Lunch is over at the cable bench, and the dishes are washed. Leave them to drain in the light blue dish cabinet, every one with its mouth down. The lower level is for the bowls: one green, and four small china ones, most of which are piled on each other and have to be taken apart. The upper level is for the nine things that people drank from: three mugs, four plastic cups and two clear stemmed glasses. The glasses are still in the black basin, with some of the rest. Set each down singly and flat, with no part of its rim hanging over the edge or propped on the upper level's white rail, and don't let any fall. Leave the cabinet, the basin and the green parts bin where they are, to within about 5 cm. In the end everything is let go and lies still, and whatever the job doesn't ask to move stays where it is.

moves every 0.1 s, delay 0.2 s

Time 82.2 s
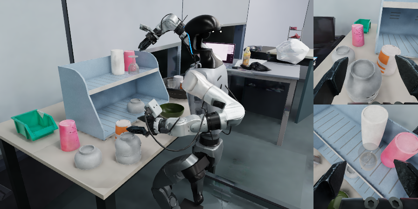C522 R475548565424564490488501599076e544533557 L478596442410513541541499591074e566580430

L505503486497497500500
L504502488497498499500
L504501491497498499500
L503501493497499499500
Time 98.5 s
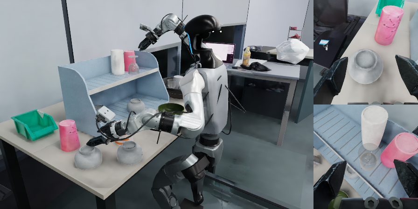C522 R475547565424564490488500599076e544533557 L443607434412542522524500597075e529586420

L501500490
L500499492
L500498495
L500499497
hold
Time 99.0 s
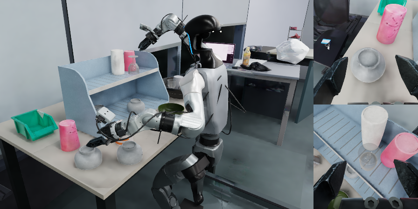C522 R475547565424564490488500599076e544533557 L443607432412542520523501597075e529585420

hold
hold
L497506500
L493513500
L491517502
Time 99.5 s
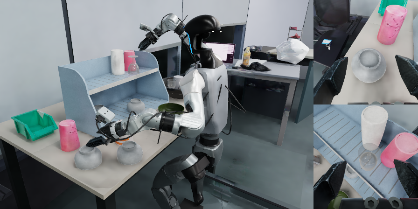C522 R475547565424564490488500599076e544533557 L443607431412543519522502598075e528586420

L491519503
L492518503
L492518504
L492517504
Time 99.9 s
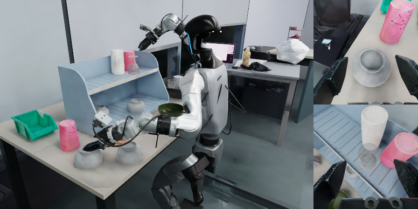C522 R475547565424564490488500599076e544533557 L439612431411542519522502598075e526588422

L492516505
L493515504
L494514505
L495512505
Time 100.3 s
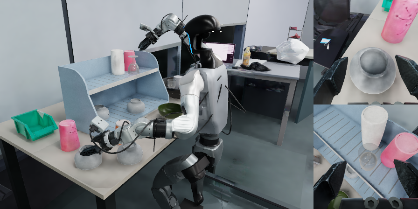C522 R475547565424564490488500599076e544533557 L436616432411543519521502598075e523589424

L496509505
L498506504501501500463
L499504504501501500463
L500504503501501500478
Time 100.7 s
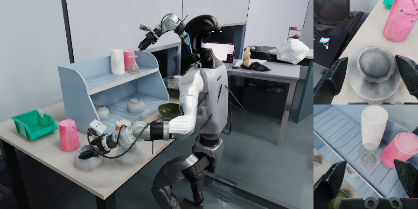C522 R475547565424564490488500599076e544533557 L434619432412543519522502598068e521591425

L501504504501501499484
L502504504501501499484
L502504504501500499484
L502500504
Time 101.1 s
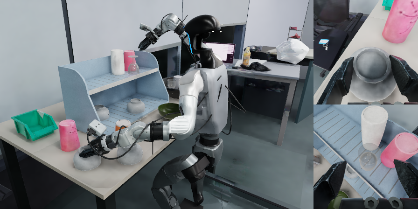C522 R475547565424564490488500599076e544533557 L434619432411542519522502598055e521591425

L502495504
L501487503
L500479501
L498470501
